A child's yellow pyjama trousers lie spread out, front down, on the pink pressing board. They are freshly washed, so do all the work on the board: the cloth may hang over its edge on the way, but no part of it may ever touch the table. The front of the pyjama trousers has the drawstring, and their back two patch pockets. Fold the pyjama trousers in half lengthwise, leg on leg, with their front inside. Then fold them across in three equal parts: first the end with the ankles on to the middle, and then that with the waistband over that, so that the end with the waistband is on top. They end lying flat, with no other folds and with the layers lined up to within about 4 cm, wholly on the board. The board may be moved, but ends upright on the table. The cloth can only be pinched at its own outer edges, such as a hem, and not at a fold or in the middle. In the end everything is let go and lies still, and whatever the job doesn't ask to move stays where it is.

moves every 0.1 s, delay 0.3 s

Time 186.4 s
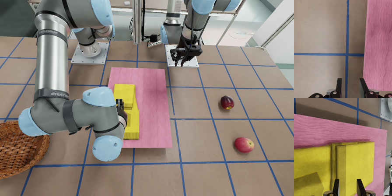C560 R476647321496567574498426567028 L552626378500600500400500496028

hold
hold
hold
hold
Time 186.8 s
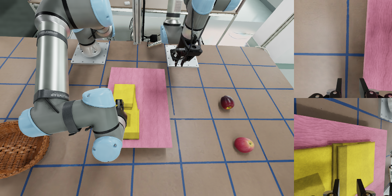C560 R476647321496567574498425567028 L552626378500600500400500496028

R501491496496500500500
R501481491491500500500
R501471481484500499500
R502463472477500499500
R503467458469500498509
R504472446463500498509
R504486435458500498512
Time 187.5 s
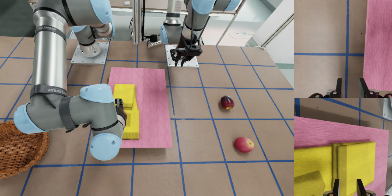C560 R476644319496571570497430571028 L552626378500600500400500496028

R505498428455500498512
R505512427455500498505
R505522429457500498500
R504524441464500498500
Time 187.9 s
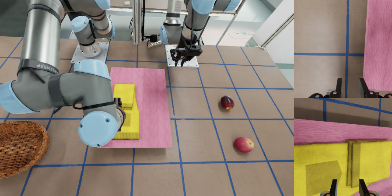C560 R476638307498588547496453588036 L552626378500600500400500496028

R503522453471500499500
R502515469480500499500
R502508481488500499500
R501503490493500500500
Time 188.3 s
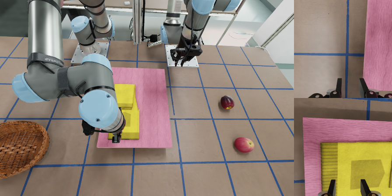C560 R477643290499599514496486599040 L552626378500600500400500496028

R501500495497500500500
R501499498
R501498500
R501498500
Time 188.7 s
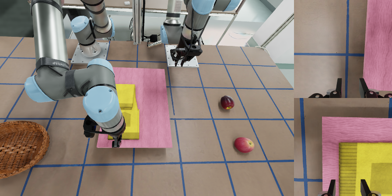C560 R477647284500600501496499600040 L552626378500600500400500496028

hold
hold
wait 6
R498510498
R497520495
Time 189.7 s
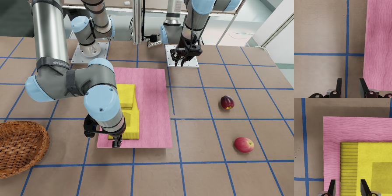C560 R478646284500600501496499600040 L552626378500600500400500496028

R496528495
R496536496
R497531497500500500483
R498525499500500500483
R498518500500500500481
R499512500
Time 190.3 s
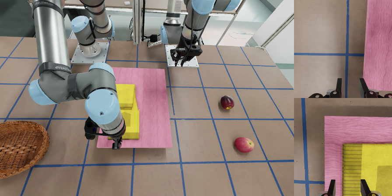C560 R477650283500600500496500600040 L552626378500600500400500496028

R499509501501500500473
R499507501501500500478
R499506501501500500479
R499505501501500500479
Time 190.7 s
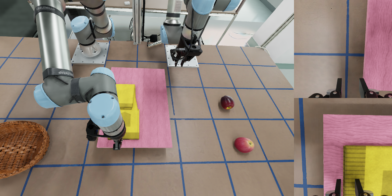C560 R477654282500600500496500600022 L552626378500600500400500496028

R499504501501500500488
R499503501500500500488
R499502501500501500488
R499502501
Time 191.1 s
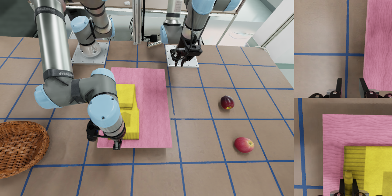C560 R477655282500600500496500600012 L552626378500600500400500496028

hold
hold
hold
hold
hold
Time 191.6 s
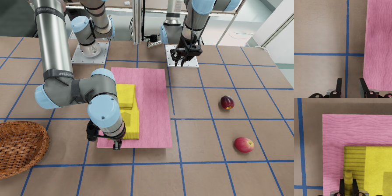C560 R477656282500600500496500600012 L552626378500600500400500496028

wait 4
R499490503
R499479506
R499460511
R500441514
R500429522
R500423530
R500424540497499500490
